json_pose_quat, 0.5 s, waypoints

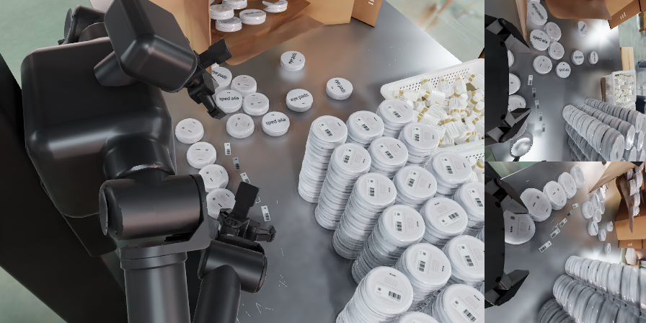R 228 -76 67, 50 50 -71, 70 -72 -1, 107. L 254 222 205, 56 -9 -82, -15 -99 0, 107. Camera 16 -551 1016, 22 56 -80, 93 -35 1
{"right": {"position": [0.228, -0.076, 0.067], "rotation": [0.149, -0.856, -0.346, -0.353], "gripper": 0.107}, "left": {"position": [0.254, 0.222, 0.205], "rotation": [0.024, 0.952, -0.070, 0.297], "gripper": 0.107}}

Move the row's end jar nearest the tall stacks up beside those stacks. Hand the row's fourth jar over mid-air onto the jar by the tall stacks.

{"right": {"position": [0.184, -0.060, 0.047], "rotation": [0.177, -0.817, -0.429, -0.342]}}
